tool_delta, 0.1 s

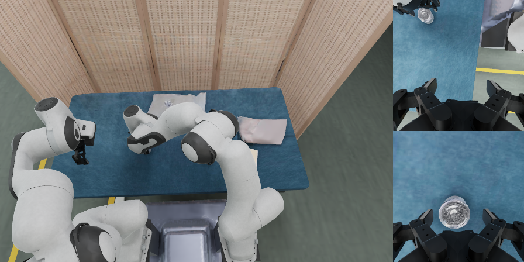R -267 1166 603, 3 100 -1, 30 -2 -95, 85. L -453 913 437, 2 100 -3, 10 -4 -99, 85. Camera 1225, 1 86 52, 100 -1 0

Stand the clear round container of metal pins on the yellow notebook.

R495493516502498500500 L500500500
